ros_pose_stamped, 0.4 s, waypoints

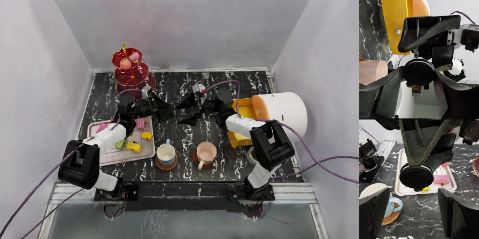R 289 15 229, -10 99 5, 99 10 -7, 73. L 296 46 241, 33 -94 -8, 2 -8 100, 46. Camera -168 -4 953, 51 2 -86, 0 -100 -2
right_pose: {position: {x: 0.2889, y: 0.0152, z: 0.2290}, orientation: {x: -0.481, y: -0.495, z: -0.467, w: 0.552}}
right_gripper: {position: 0.0727}
left_pose: {position: {x: 0.2964, y: 0.0458, z: 0.2406}, orientation: {x: 0.724, y: 0.123, z: 0.115, w: 0.669}}
left_gripper: {position: 0.0463}

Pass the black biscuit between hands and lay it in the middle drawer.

right_pose: {position: {x: 0.2920, y: 0.0341, z: 0.2409}, orientation: {x: -0.469, y: -0.502, z: -0.483, w: 0.543}}
right_gripper: {position: 0.0722}
left_gripper: {position: 0.0010}
